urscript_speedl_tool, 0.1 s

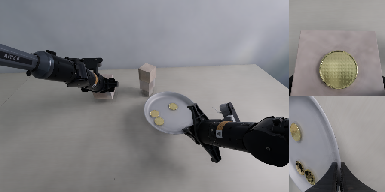R 133 376 230, -34 76 55, 39 65 -66, 3. L -187 369 443, 1 76 64, 100 0 -2, 79. Camera 443, -1 69 72, 100 2 0

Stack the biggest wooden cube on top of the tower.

speedl(in_tool([0.000, 0.000, 0.000, 0.00, 0.00, 0.00]), a=5) # right
rq_move(255) # right
speedl(in_tool([-0.079, 0.091, -0.075, -0.46, 0.00, 0.51]), a=5) # left
rq_move(158) # left
